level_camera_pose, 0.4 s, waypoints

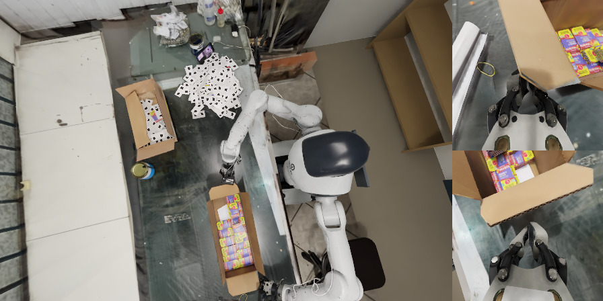R 1 1246 31, -9 72 -69, -99 2 15, 0. L 164 1282 -555, -84 54 7, 4 -6 100, 0. Camera 1388, 0 99 17, 100 0 0
R500812258491572431401502515000 L541820111416554507504494600000

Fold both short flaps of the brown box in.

R501810255490572431401502515000 L540808110421561511508493599000
